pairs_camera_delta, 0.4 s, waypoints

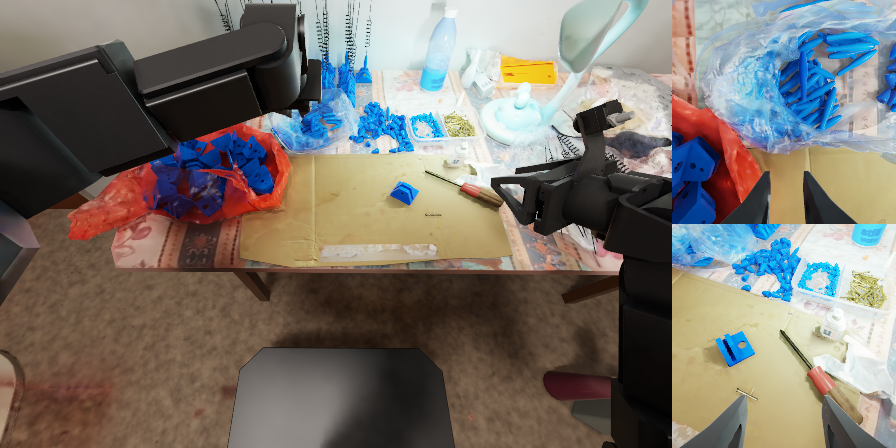R 252 -65 391, -35 -40 85, 91 -35 22, 44. L -73 -206 495, 0 13 99, 100 1 0, 19. Base. Camera 445, 1 -50 -87

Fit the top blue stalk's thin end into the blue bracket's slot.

R: grip=+1 | L: position x=+12 y=-14 z=+56 rotation rx=-5.5 ry=-1.3 rz=-1.1 grip=+1 | base forward=+0 left=+0 turn_left=+0.0
